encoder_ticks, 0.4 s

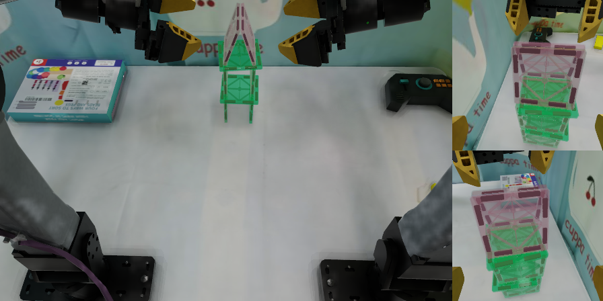R joints -1 100 74 -42 -69 -66, 365 -81 211, 15 93 -34, 99 -16 0, 92. L joints 1 99 74 -40 68 65, 366 79 219, 16 -93 -34, -99 -16 -3, 93. Camera -91 3 548, 53 3 -85, 3 -100 -2
2042,3182,2889,1569,1268,1292,92,2055,3172,2890,1587,2825,2792,93

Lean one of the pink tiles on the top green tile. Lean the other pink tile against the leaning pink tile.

2023,3147,2878,1564,1268,1286,93,2075,3142,2867,1593,2820,2790,93
